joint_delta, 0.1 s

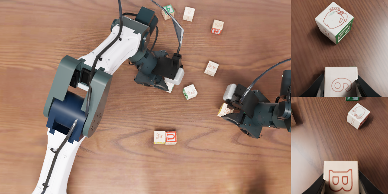R joints -11 83 41 -38 -39 -72, 263 -195 79, 27 58 -77, 90 -43 -1, 29. L joints -25 138 105 -57 41 89, 364 -41 24, -27 -58 -76, -91 41 1, 29. Camera 26 37 894, 32 -2 -95, 0 -100 2

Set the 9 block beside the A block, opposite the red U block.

R500500500500500500480 L500500499501502500479
